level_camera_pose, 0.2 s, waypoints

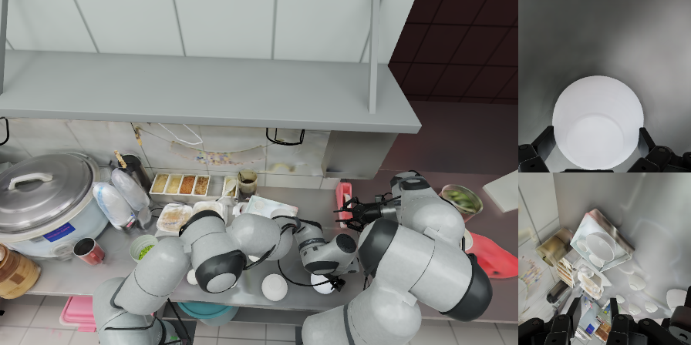R 338 909 553, -79 57 24, 17 57 -80, 35. L 292 1121 369, 0 100 0, 69 0 -72, 88. Camera 1144, 1 76 65, 100 -2 0
R585727388421557524517557420035 L573780342500600500569500428088

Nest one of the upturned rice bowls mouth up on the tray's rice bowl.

R585727388421557523518557420034 L574781343500600500567500426072
